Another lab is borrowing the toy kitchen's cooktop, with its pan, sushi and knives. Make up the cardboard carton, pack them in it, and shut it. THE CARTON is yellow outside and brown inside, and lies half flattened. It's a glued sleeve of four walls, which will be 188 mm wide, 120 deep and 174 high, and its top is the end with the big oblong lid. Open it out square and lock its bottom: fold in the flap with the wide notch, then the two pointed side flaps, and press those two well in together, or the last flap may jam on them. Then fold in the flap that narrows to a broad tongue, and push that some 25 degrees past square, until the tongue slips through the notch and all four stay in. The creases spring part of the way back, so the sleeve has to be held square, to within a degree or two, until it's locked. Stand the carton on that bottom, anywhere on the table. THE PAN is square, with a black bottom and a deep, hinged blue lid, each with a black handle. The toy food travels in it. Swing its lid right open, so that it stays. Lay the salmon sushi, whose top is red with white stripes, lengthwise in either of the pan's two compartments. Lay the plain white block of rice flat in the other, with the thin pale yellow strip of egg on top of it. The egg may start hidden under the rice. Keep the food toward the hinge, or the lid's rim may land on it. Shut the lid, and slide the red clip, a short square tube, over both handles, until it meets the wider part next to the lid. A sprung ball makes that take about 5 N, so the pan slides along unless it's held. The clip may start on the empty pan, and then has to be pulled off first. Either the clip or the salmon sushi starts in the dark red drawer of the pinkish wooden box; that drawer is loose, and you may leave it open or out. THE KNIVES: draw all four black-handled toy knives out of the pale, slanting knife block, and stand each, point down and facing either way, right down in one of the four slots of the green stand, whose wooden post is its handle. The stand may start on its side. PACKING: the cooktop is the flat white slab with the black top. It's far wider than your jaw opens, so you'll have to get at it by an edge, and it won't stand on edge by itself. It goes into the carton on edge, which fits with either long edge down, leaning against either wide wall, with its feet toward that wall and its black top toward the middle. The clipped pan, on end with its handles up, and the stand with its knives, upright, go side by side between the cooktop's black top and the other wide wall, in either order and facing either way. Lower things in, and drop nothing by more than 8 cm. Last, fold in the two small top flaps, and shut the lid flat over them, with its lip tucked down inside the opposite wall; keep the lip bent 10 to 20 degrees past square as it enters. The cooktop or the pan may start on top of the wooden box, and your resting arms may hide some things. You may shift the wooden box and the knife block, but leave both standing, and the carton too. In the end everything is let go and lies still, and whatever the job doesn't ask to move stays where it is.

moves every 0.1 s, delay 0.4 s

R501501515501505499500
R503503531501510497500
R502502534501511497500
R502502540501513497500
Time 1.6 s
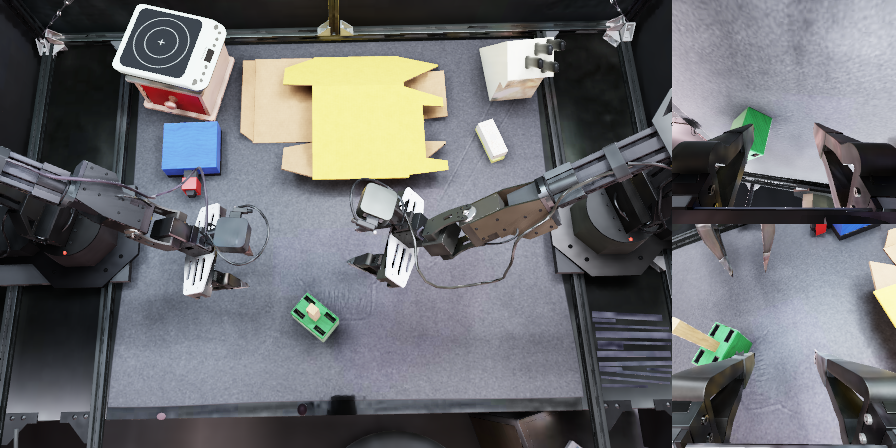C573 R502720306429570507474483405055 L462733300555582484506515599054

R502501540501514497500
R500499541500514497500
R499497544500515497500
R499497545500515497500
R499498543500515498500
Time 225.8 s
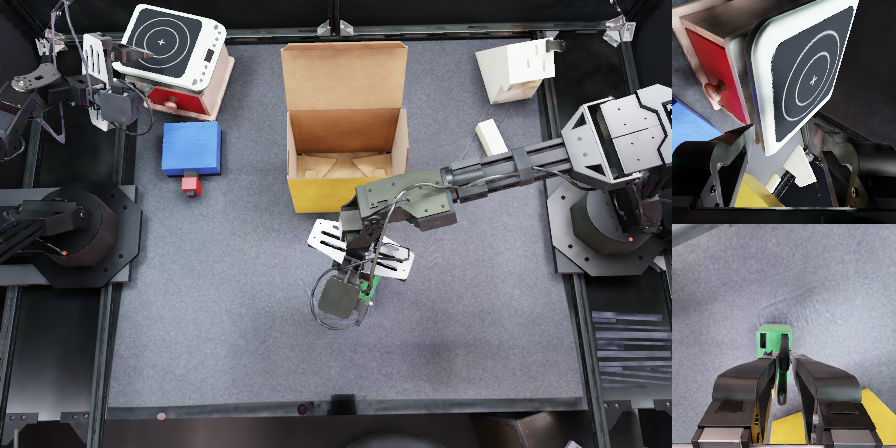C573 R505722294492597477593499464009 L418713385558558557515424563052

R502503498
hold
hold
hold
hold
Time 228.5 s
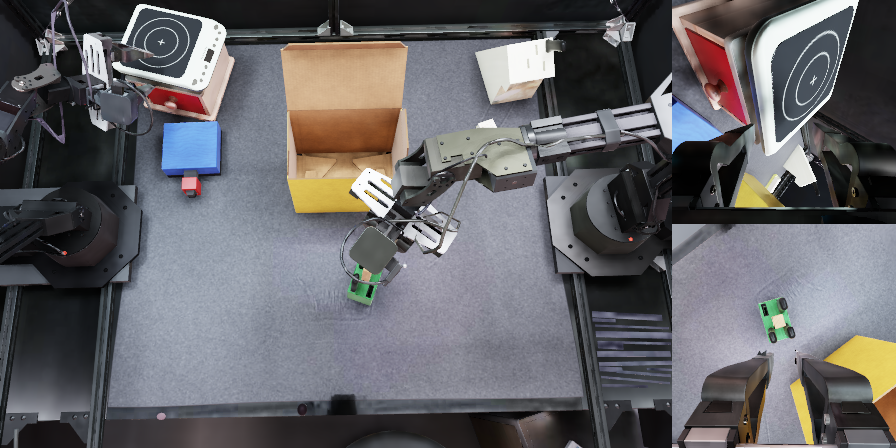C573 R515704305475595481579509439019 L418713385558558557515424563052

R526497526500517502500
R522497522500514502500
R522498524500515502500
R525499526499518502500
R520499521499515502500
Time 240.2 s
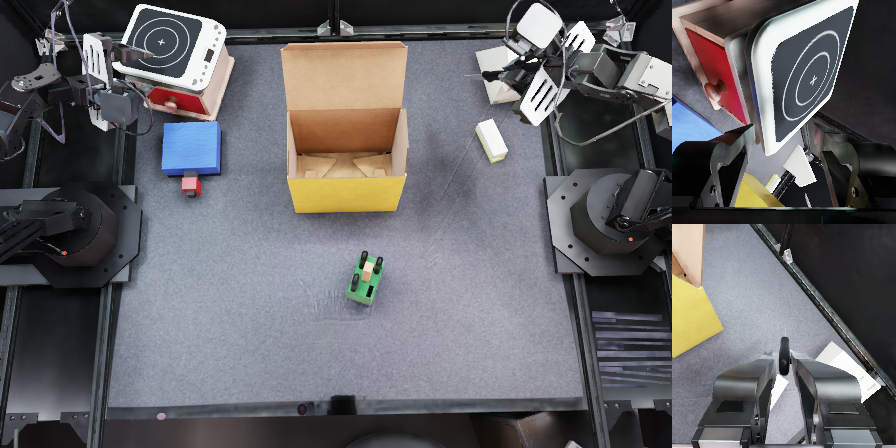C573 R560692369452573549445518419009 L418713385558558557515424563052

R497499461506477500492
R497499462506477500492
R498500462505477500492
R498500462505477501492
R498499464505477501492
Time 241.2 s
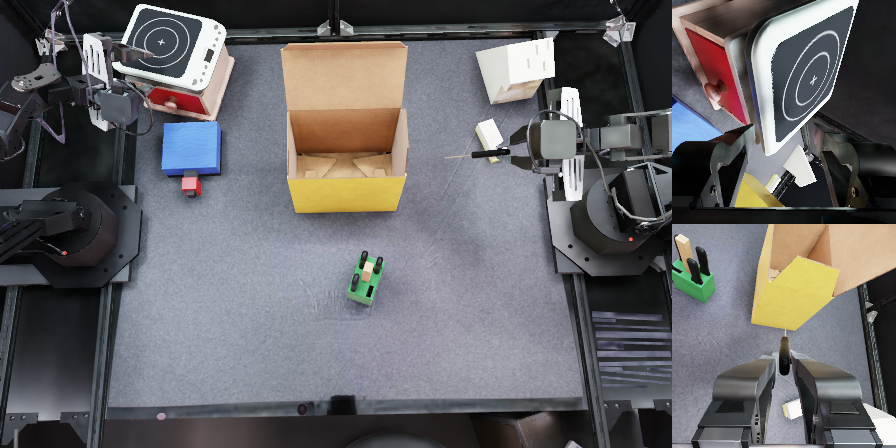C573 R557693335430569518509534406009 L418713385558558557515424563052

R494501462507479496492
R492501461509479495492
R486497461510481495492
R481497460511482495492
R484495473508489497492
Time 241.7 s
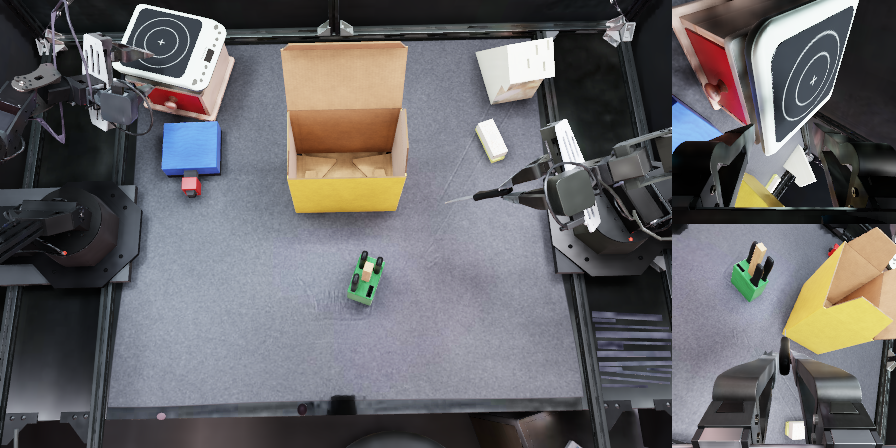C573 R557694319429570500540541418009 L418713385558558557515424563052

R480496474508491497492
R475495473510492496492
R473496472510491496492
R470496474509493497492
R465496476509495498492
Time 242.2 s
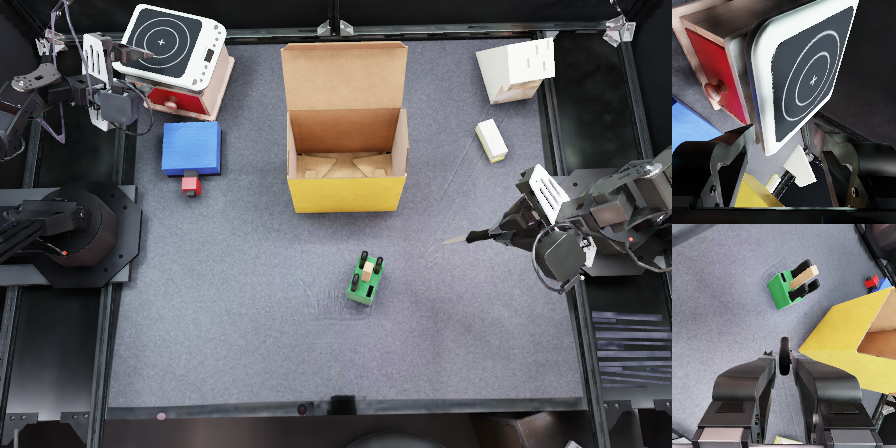C573 R553697304437577495563547438009 L418713385558558557515424563052

R461496475509496499492
R471494481506496500492
R471495483506497500492
R467497481507496500492
R465498481507496500492
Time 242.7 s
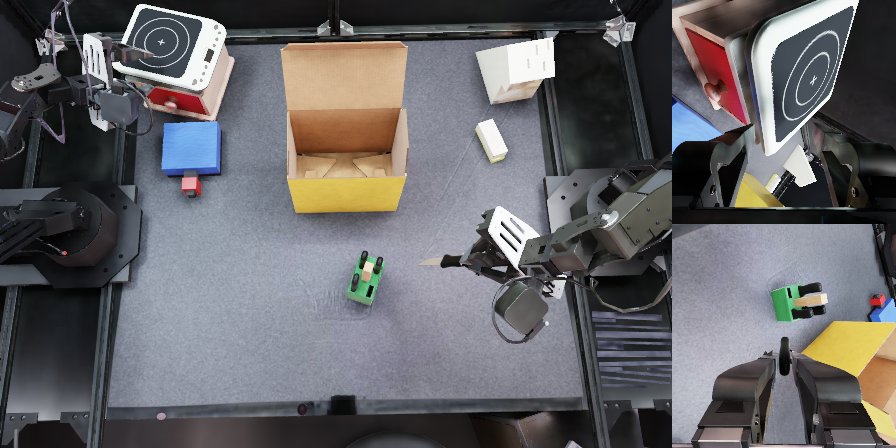C573 R542700294444583503572550452009 L418713385558558557515424563052

R471495483505497501492
R479499488504498501492
R484503492503499500492
R487504493503499500492
R489501494503499500492
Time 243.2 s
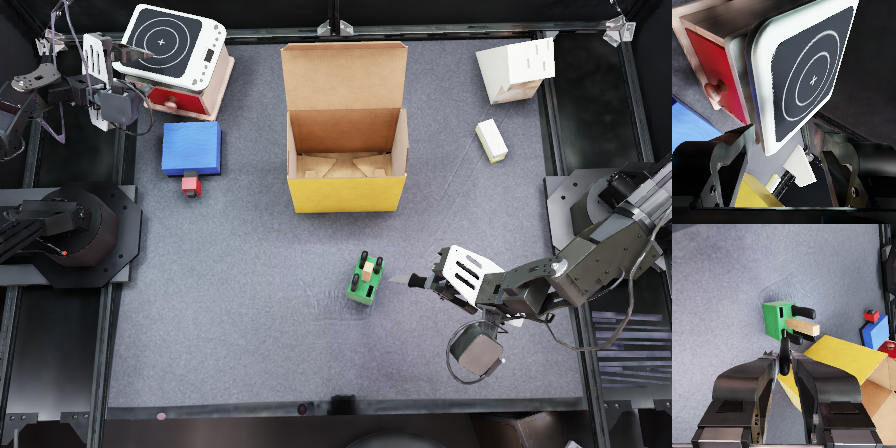C573 R530703287447584510576553463009 L418713385558558557515424563052

R490498495
R491496495501499501492
R491495494
R490495495500499501492
R491495495501499501492
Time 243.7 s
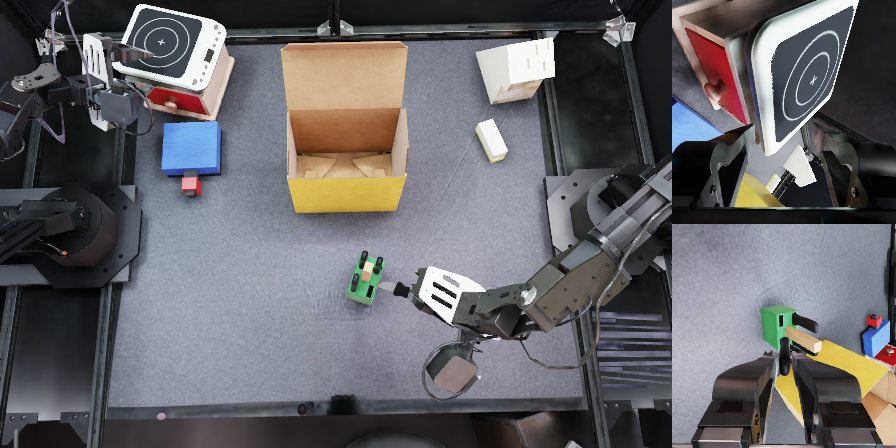C573 R525709284450585516579552468009 L418713385558558557515424563052

R492494496
R494492497
R494489497499499503492
R494489498498499503492
R495488498498499503492
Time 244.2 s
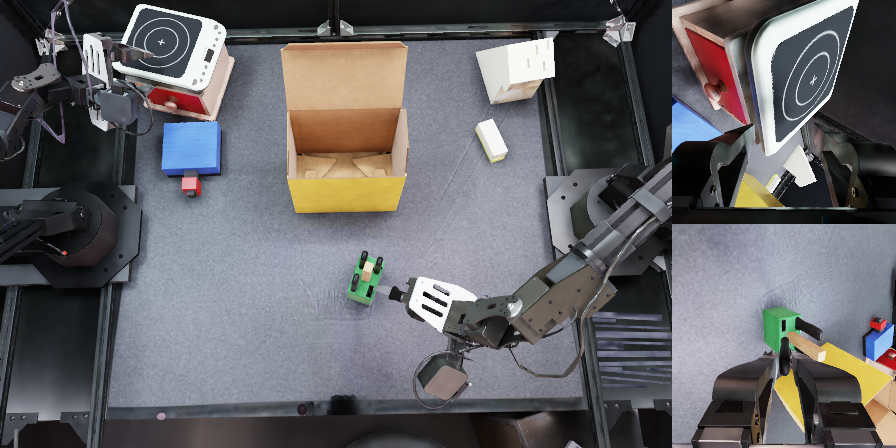C573 R524712283452586519581551471009 L418713385558558557515424563052

R495489498498500503492
R496488498498500503492
R496489498498500503492
R497490499
R499494500
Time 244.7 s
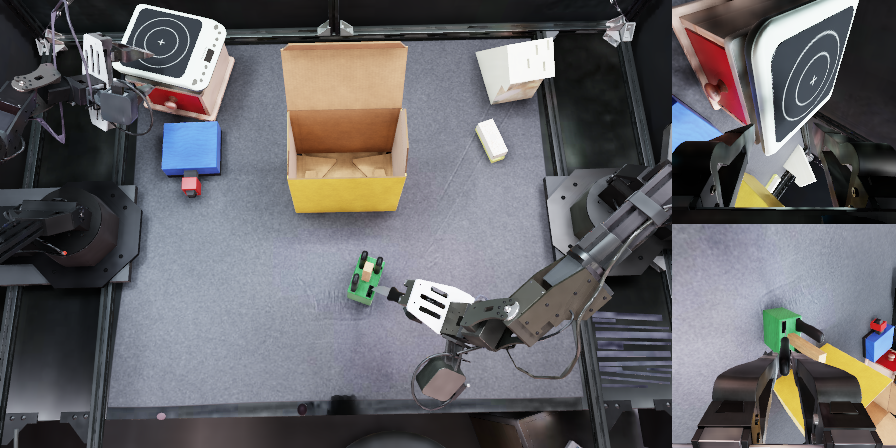C573 R523713283452586519581551472009 L418713385558558557515424563052

R499496500
hold
hold
hold
hold
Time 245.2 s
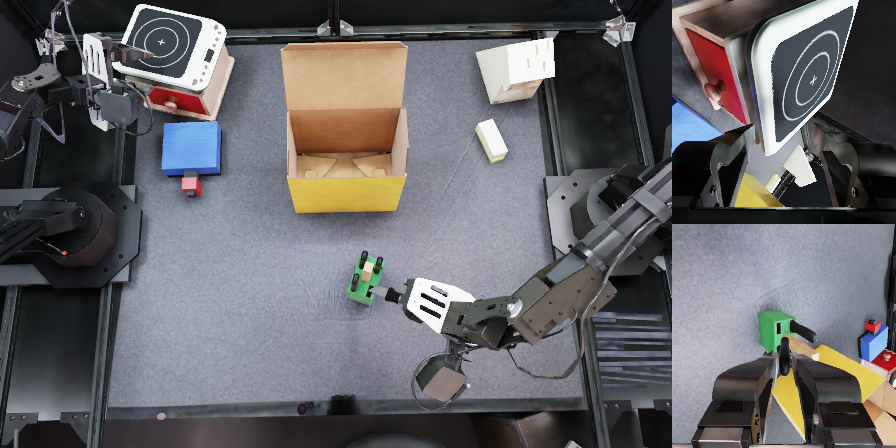C573 R522710282450585518580553471009 L418713385558558557515424563052

R496499502495498495492
R492499504490497490492
R488497507486498487492
R487497506485498486492
R488499504485498485492
R489501502485498484492
R490501503485498483492
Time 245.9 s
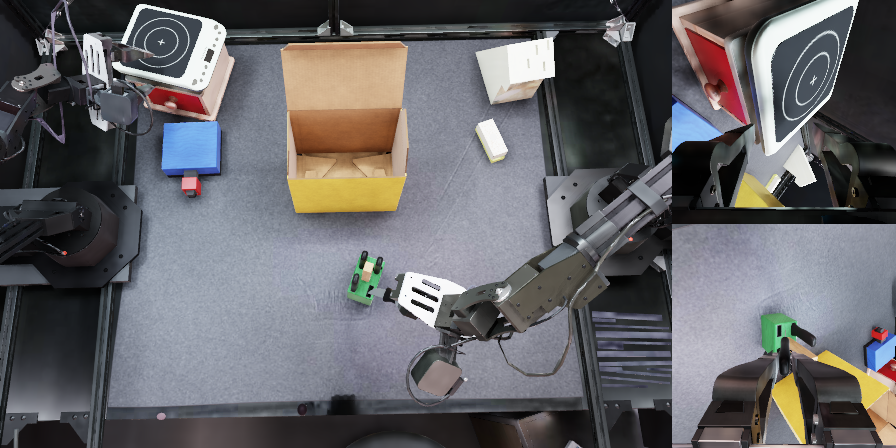C573 R521709283456589510584545471009 L418713385558558557515424563052

R490501503485497483492
R490501504484497484492
R490501504484497484492
R495501508489498488492
R501501509493499493492
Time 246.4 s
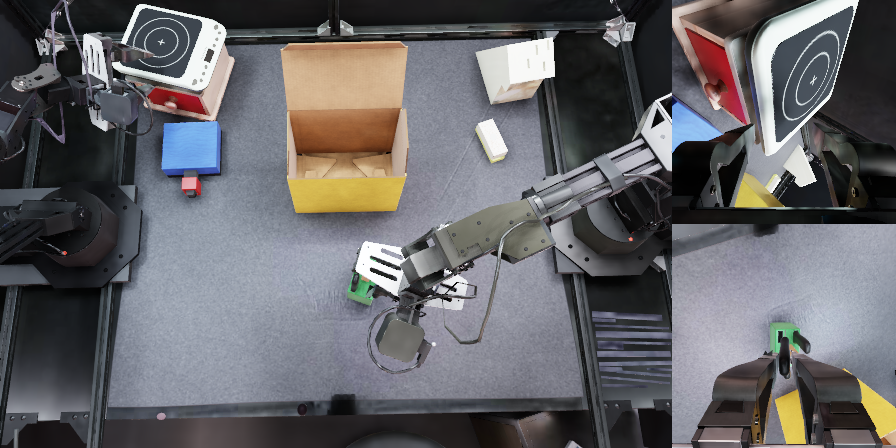C573 R515706286477597490593519469009 L418713385558558557515424563052

R504501509496499496492
R504501506497499497492
R505502505498500497492
R504504502
R504505499
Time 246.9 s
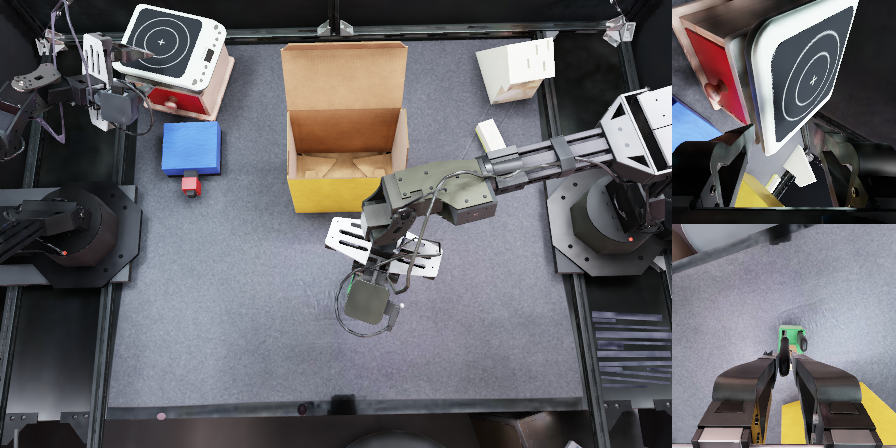C573 R512705290493597475596500470009 L418713385558558557515424563052

R504507498
R504509498
R504510497
R504510497
R504509498
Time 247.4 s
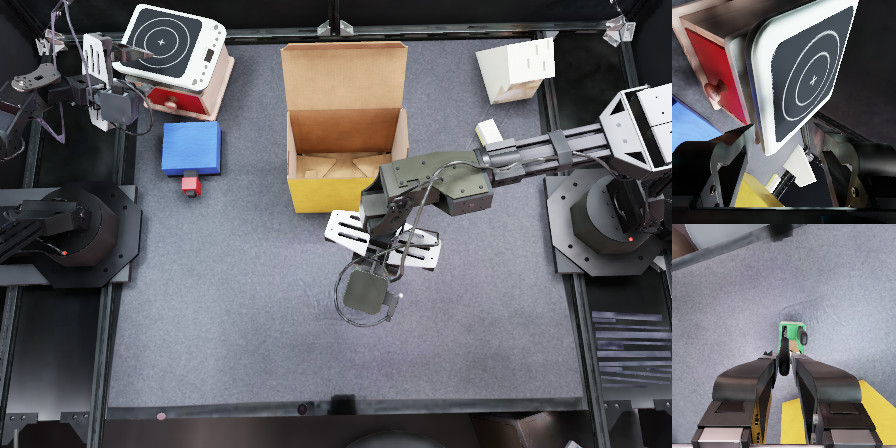C573 R512705292494596474596498470009 L418713385558558557515424563052

R504507498
R504506499
R505506498
R505506498
R503504499
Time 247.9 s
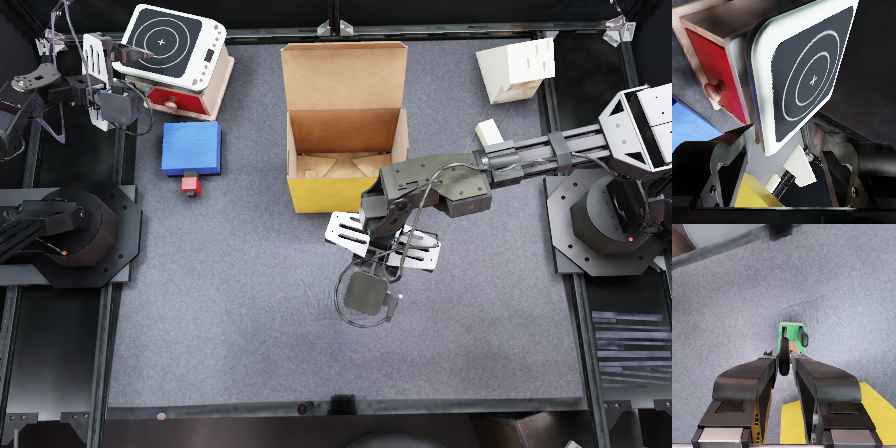C573 R512707292493596474596499471009 L418713385558558557515424563052

R502503499
R501503500
R501501499
R501501498
hold
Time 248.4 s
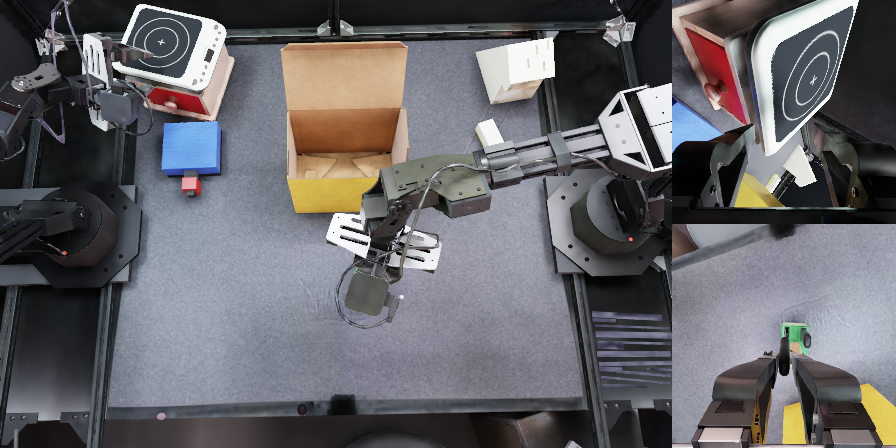C573 R513708292495596473596497471009 L418713385558558557515424563052

hold
R498499500
R497497500
R497498501
R496498501
R496500500
R496501500
R497502500
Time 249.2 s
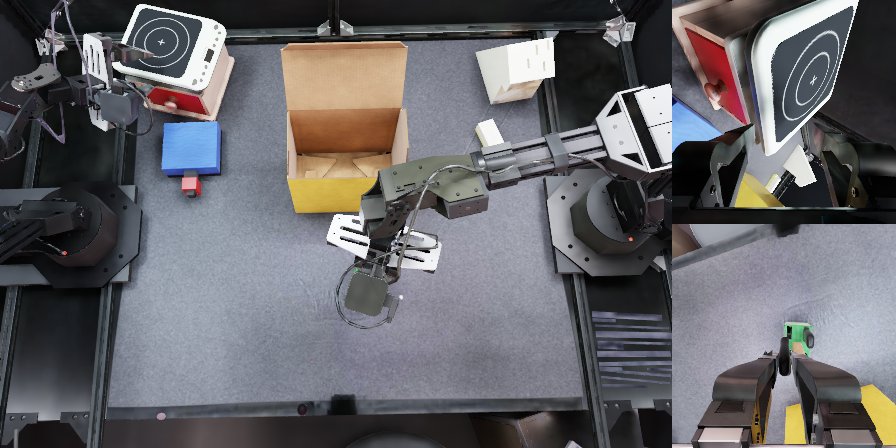C573 R514709292497596473596495471009 L418713385558558557515424563052

R498504500
R499506501
R499508500
R499507500
R500508499
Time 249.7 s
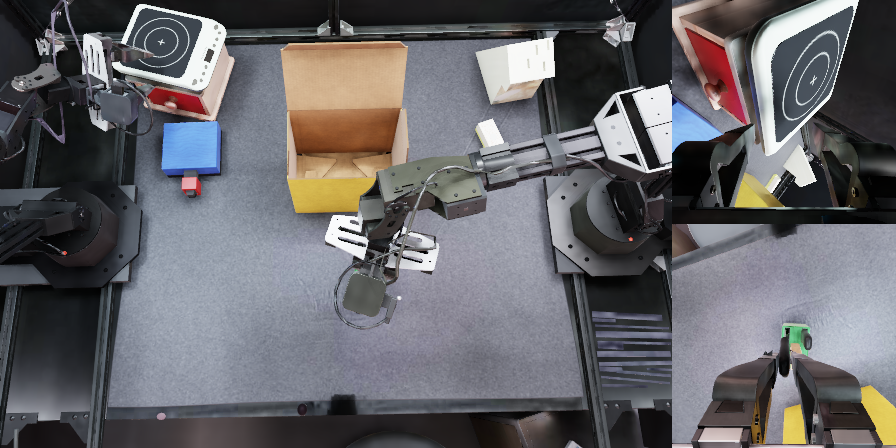C573 R513709292496596473596496471009 L418713385558558557515424563052

R500507499500500501492
R500506499
R500506499501500502492
R500506498
R500505496
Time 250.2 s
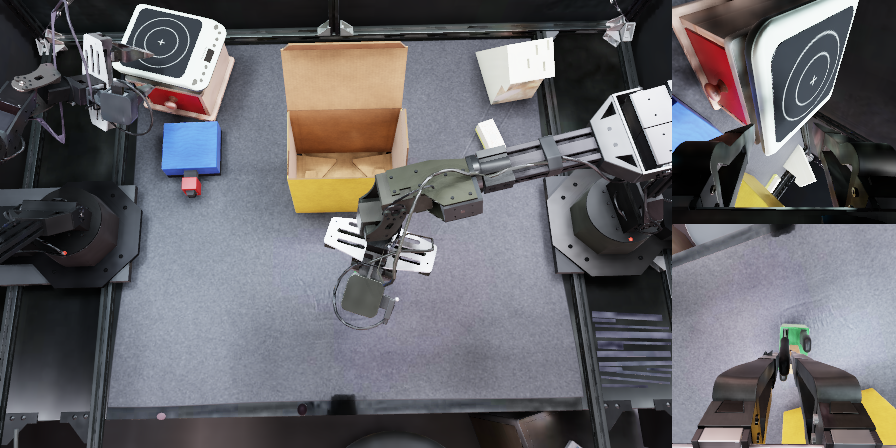C573 R512712292495596473596496471009 L418713385558558557515424563052

R501504496501499502492
R501506497
R501504496500499502492
R501504497
R500505497
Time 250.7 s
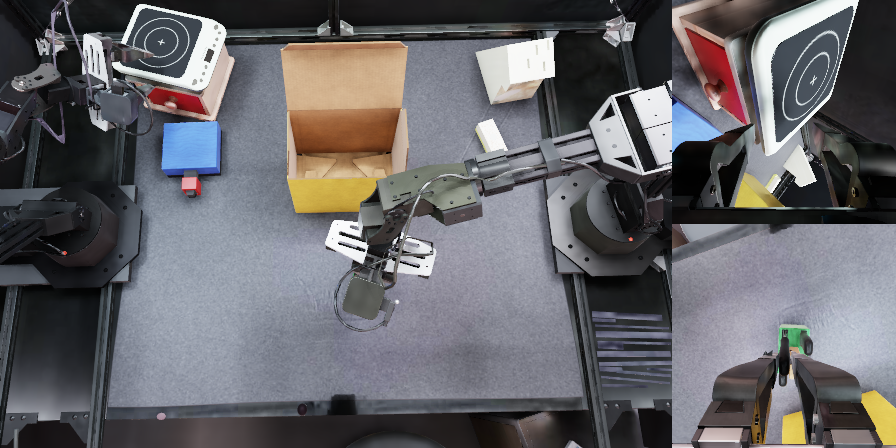C573 R512716292494596474595498470009 L418713385558558557515424563052

R501504496
R500505497
R501506497
R501506497
R500500500500500500492
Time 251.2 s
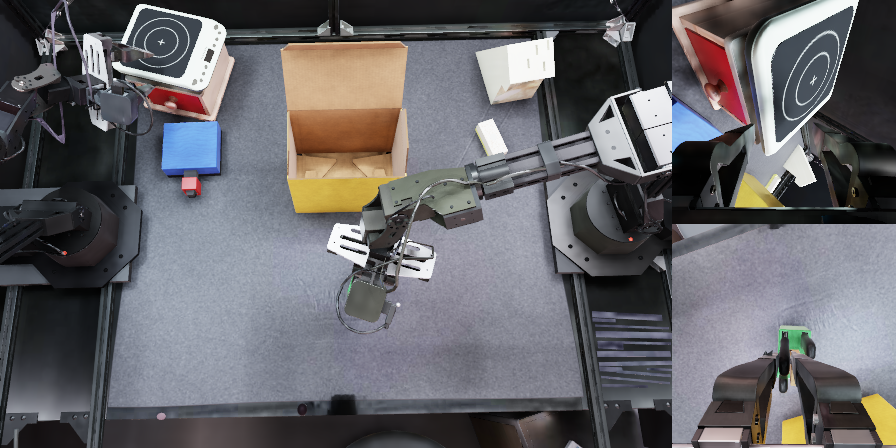C573 R512719291493596474595499470009 L418713385558558557515424563052

R500500500
hold
hold
hold
R500501499500500500514 L500504501
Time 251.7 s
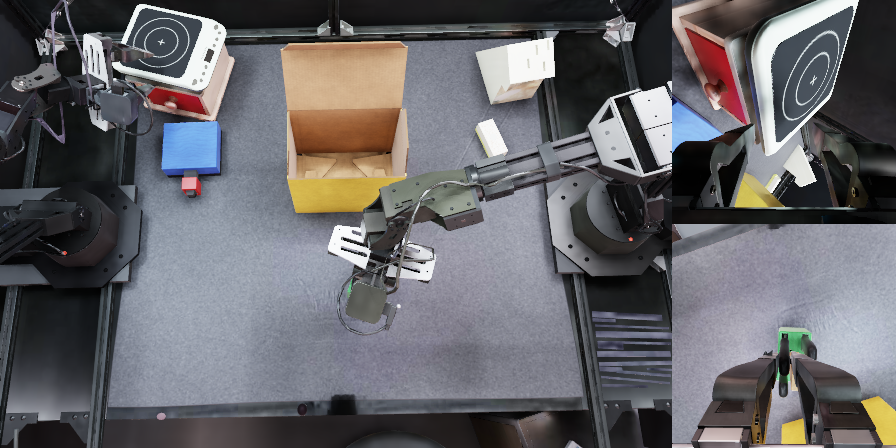C573 R512720291492596474595499470009 L418713385558558557515424563052

R499499500500500501510 L501507502
R500489503500501503508 L502511501
R501478505499501505500 L503513501
R507468509500507505500 L504512503
R515464513500513503500 L504511505
R525468515501518500500 L503509507
R532473517501520498500 L504507507
R525483513501514498500 L503503505
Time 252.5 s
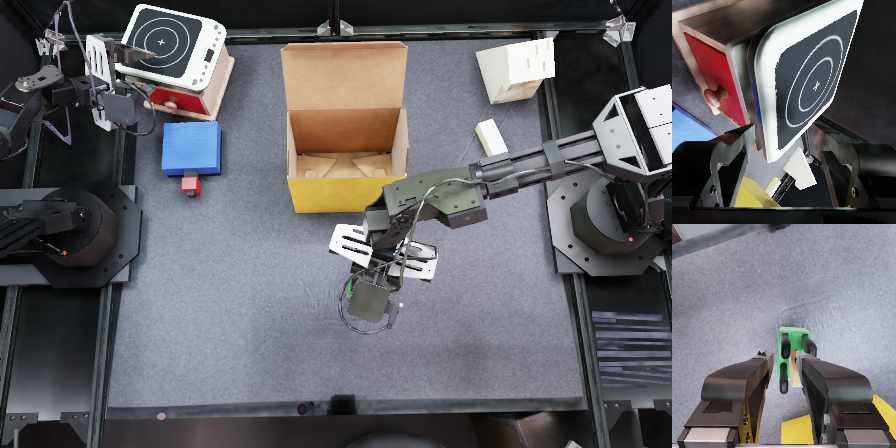C573 R513717291490596473595501469019 L419715386558558558515423562052

R527486512502514498500 L504499507
R532488513502516497500 L504499509
R526491511502513498500 L503499509
R528491510502513498500 L502499505
R533491511502516497500 L501499503
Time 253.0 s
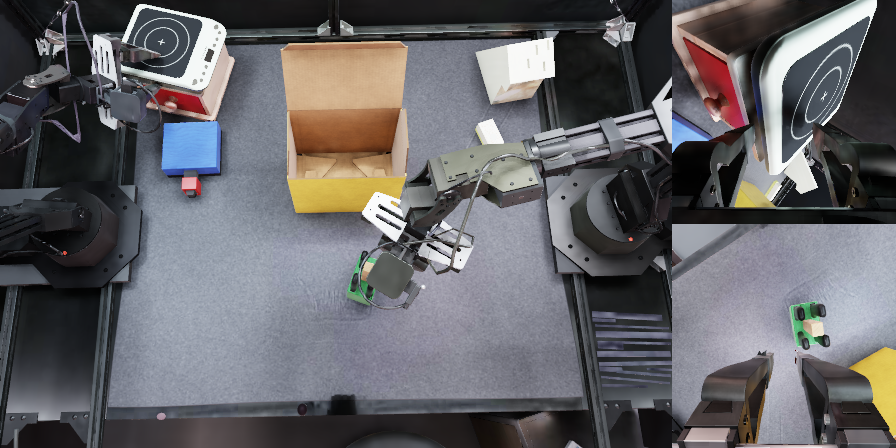C573 R523706297486596478585500447019 L419718388558559557515424563052

R527492508501512498500 L501499502
R529492508501513498500 L502492503
R533492510502516498500 L502486504
R528495509502513499500 L501486504
R528494509501513500500 L501482505
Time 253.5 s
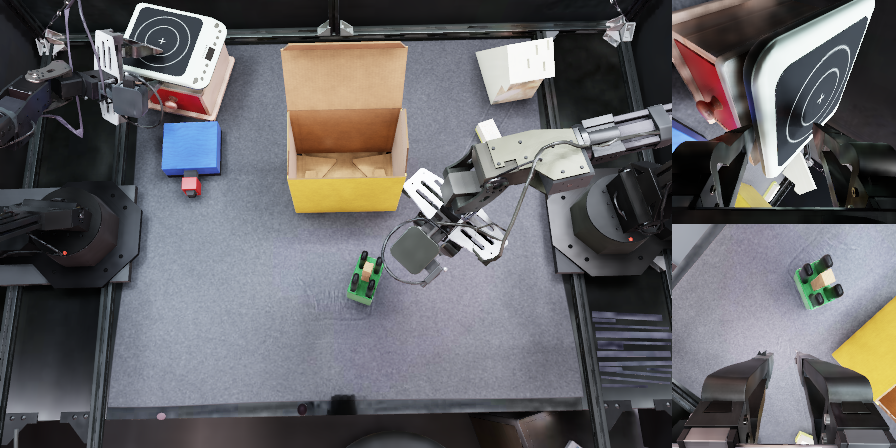C573 R535702302485597484570499429019 L420718390558559557515424563052

R533494511501516500500 L501480505
R527495509501513500500 L501483504
R528495509501513501500 L503483507
R532495511501516501500 L504482509
R526497508501512501500 L503485508
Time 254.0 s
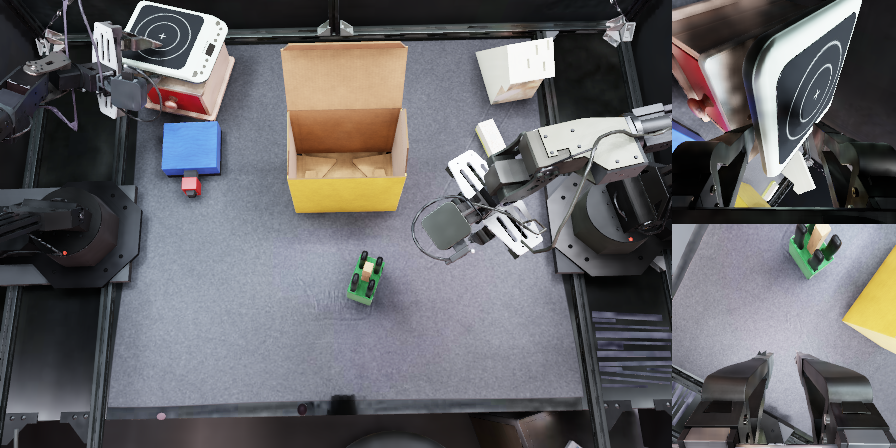C573 R547698307483598488552499415019 L420715392557560556516425564052

R526497509501513503500 L503486509
R530496511500516504500 L503485511
R524497509500512503500 L503487509
R512501505501505500500 L503487511
R503504502 L504485513
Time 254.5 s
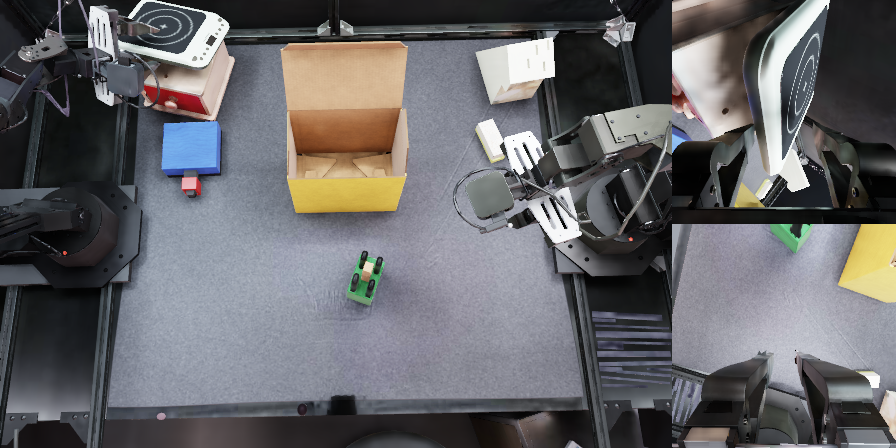C573 R559695311477597493532500405019 L421709394558559556516424563053

R500505501 L503488510
R500505500 L503492504
R499505500 L501496501500500499460
R499505500 L501496501500500499460
R499503500 L500497501500500499460
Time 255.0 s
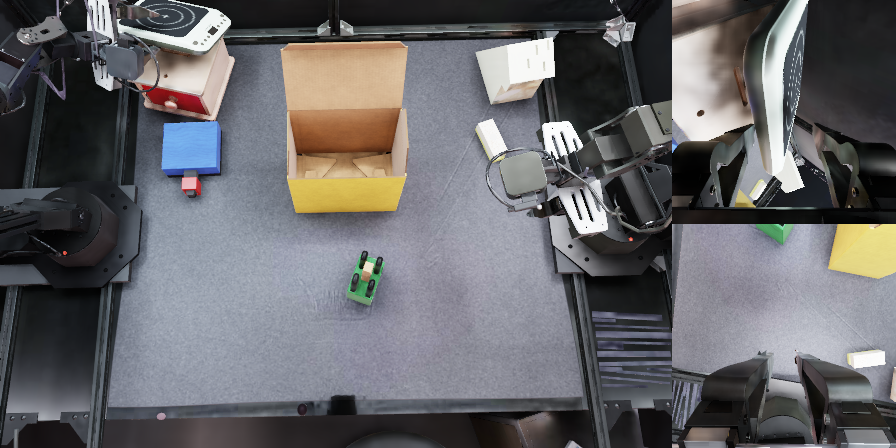C573 R566692314472596495520500402019 L422704399558559556516424563053

R499502500 L500496502501500499473
L501496501500500499473
L500496501501500500473
L500492502493500502490
L499486503486500504490
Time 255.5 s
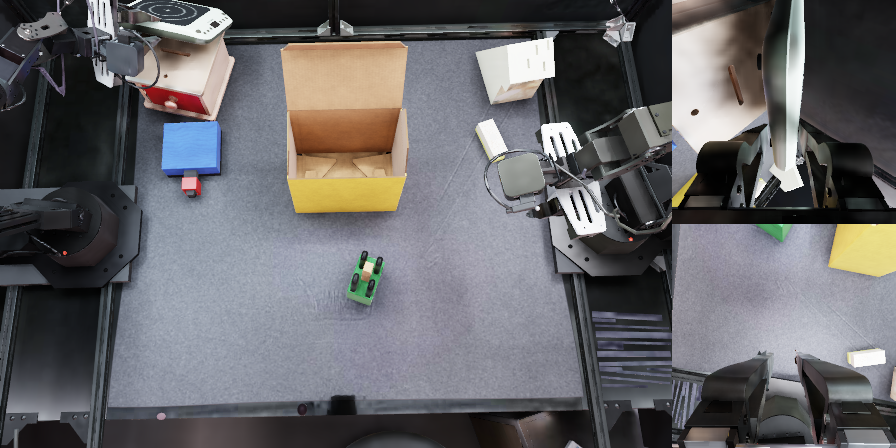C573 R566693314473596495520501402019 L423704399558559556516424564028

L502486508482501506490
L504489512481501508490
L505490515482501507490
L504492513484502506490
L503494511487502505490
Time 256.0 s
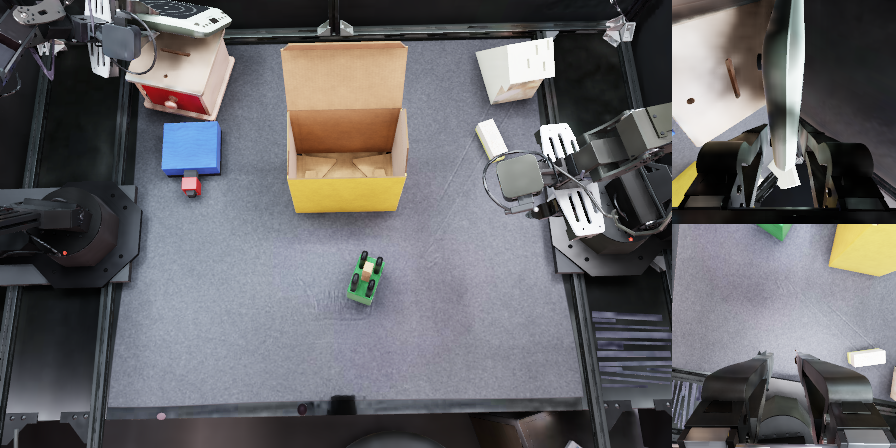C573 R566693314474596495520501402019 L423700401557566549516432572028

L502496506492501504490
L502498505493501503490
L502498505493500503490
L503497505493501503490
L502497505493501503490
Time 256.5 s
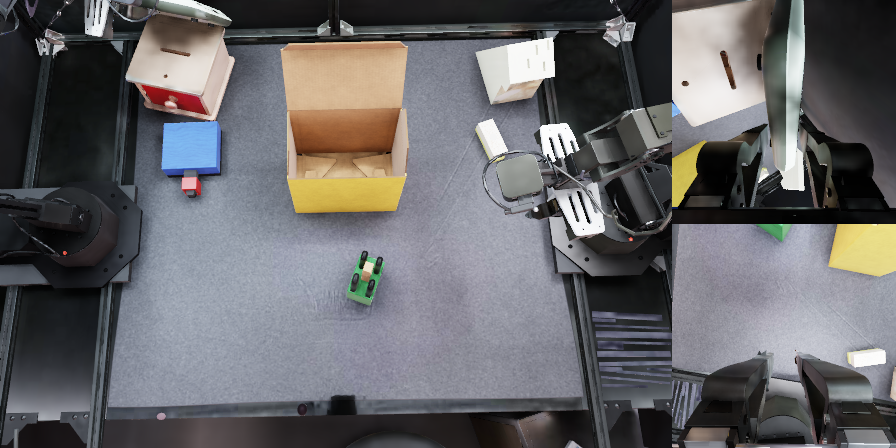C573 R566694314474596495520501402019 L424695407552580530520454586028

L502497505493501502490
L502498504494500502490
L501499502496500502490
hold
L501499499
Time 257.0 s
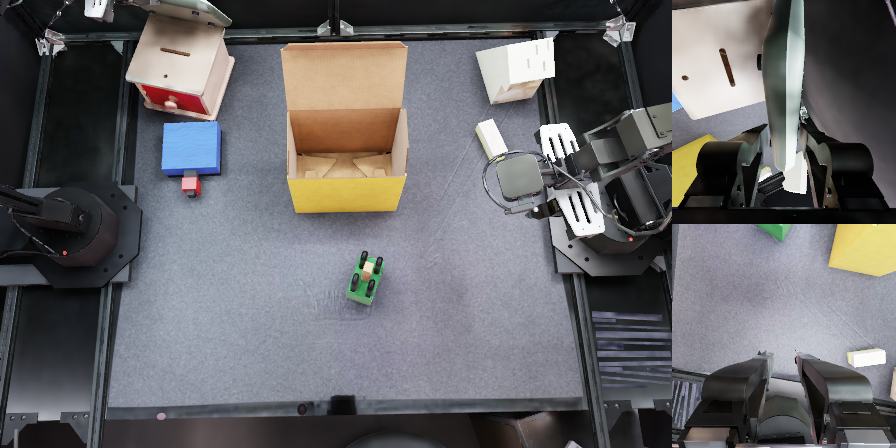C573 R566694314474596495520501402019 L425694410550584521522464591028

L500499498
L501500497
L500500497
L500499498
L499499498
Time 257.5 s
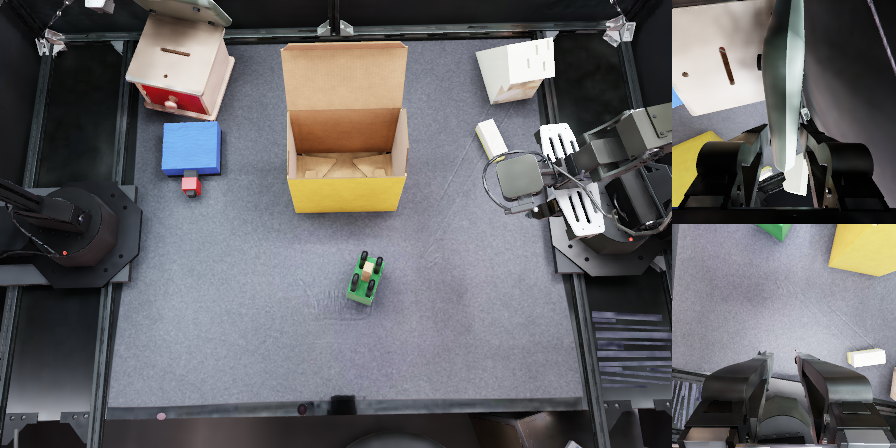C573 R566694314474596495520501402019 L425694411549586517522468592028

L500499498
L500499498
L500498498
L500499498
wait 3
L500490500
L500480499
L500469501
L501460504
L501448505501498499490
L501438505499497500490
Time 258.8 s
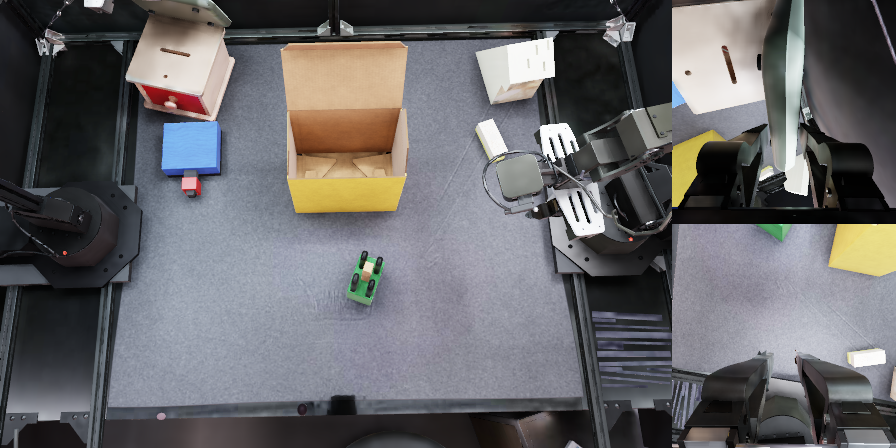C573 R566694314474596496520501402019 L425693410548586516523470593028

L503433502498497500490
L505436500497498500490
L511446484498498501490
L517456469497498501490
L520472462498499500490
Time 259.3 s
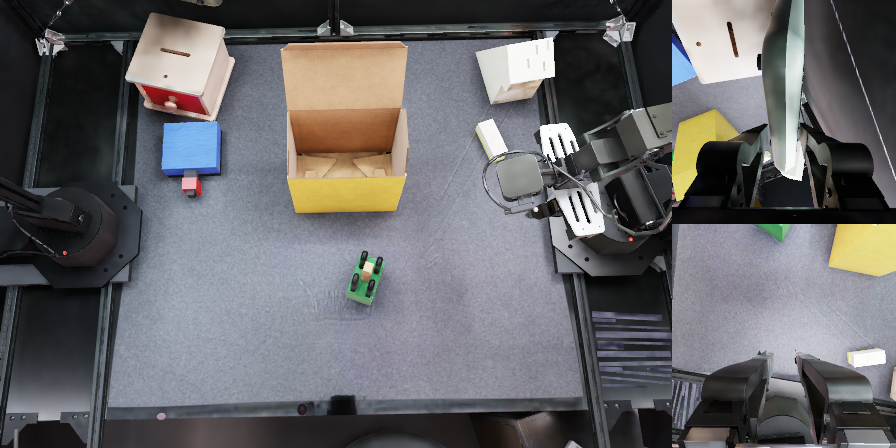C573 R566694314474596496520501402019 L425673409547587514521473594028

L519482461500499500490
L516489463500498500490
L511496478
L511498478500498499490
L513501474499497499490
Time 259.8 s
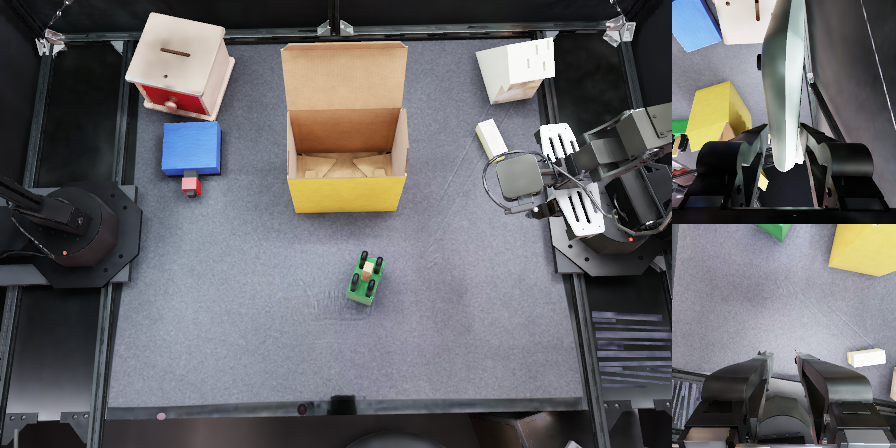C573 R566694314474596496520501402019 L431654398545589510518480596028

L516500466499498499490
L514499477
L514501478499499500490
L514501476499498500490
L519501467498498500490
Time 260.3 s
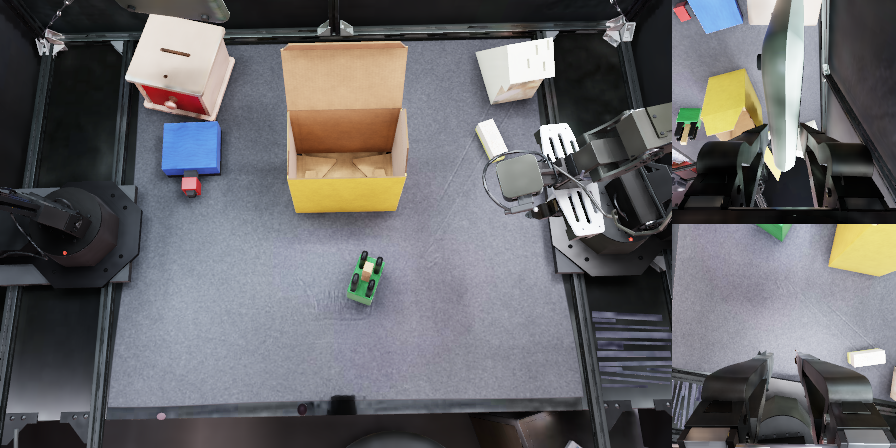C573 R566694314474596496520501402019 L436652384545589509515483597028

L515501477
L516502480499499500490
L519502478499498500490
L525501471498498500490
L520500480
